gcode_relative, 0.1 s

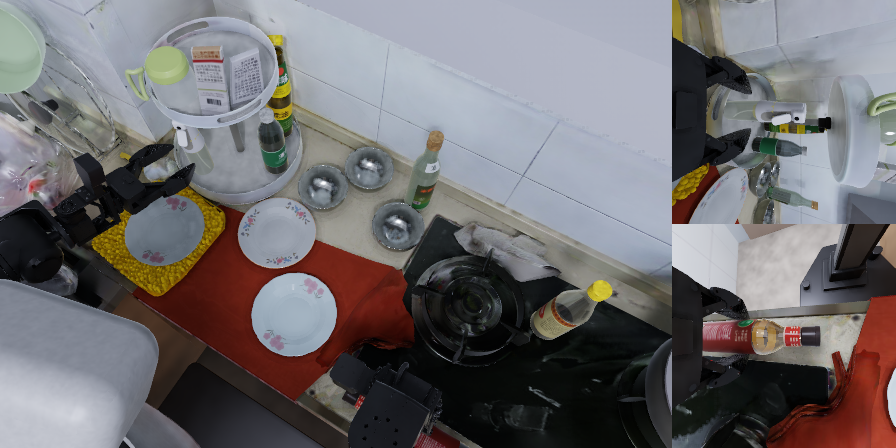R 277 -322 13, -5 -19 -98, 100 0 -5, 59. L 503 359 97, 96 -18 -19, -18 -98 0, 67. Camera 175 -227 974, 37 22 -90, 52 -86 0

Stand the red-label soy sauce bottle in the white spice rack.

T1 G91 G1 X0.0 Y0.0 Z0.0 A0.0 B0.0 C0.0 S19.0
T2 G91 G1 X-5.8 Y1.0 Z2.5 A0.0 B0.0 C0.0 S67.1
